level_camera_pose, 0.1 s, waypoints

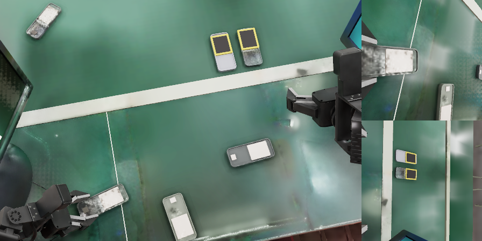R 272 871 403, -16 66 73, 98 0 22, 106. L -221 1109 194, 64 71 30, 44 -1 -90, 46. Camera 1131, 0 94 35, 100 0 0
R568718351484566573598500522106 L445777298564571530544499410046

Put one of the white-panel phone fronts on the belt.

R568718351484566573598500521107 L445777299563571531544500410032
